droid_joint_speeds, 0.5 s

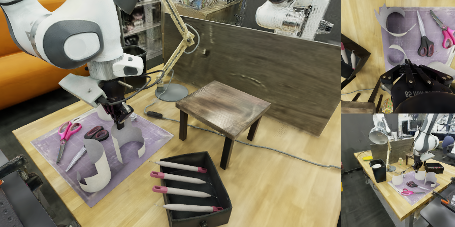R joints 9 22 -3 -145 5 167 1, 448 39 88, 0 0 -100, 0 100 0, 4. Camera 190 -381 486, 61 51 -61, 64 -77 -1

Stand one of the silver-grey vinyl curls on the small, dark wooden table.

[0.04, -0.32, -0.06, -0.04, -0.06, -0.28, 0.03, 1.00]
